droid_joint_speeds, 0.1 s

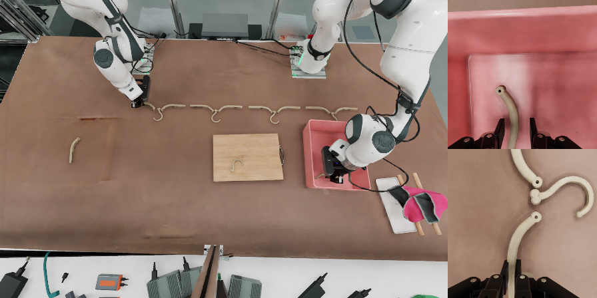R joints 10 -1 11 -169 3 164 -72, 280 -415 25, -9 -1 -100, 100 -2 -9, 12. L joints 10 36 -9 -110 12 149 84, 649 522 25, 7 -1 -100, -100 7 -7, 35. Camera 839 27 932, -32 0 -95, -1 100 0

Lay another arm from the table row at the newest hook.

[-0.01, 0.00, 0.01, 0.00, 0.00, 0.00, 0.00, 1.00, 0.00, 0.01, 0.00, 0.00, 0.01, 0.01, -0.01, 0.60]
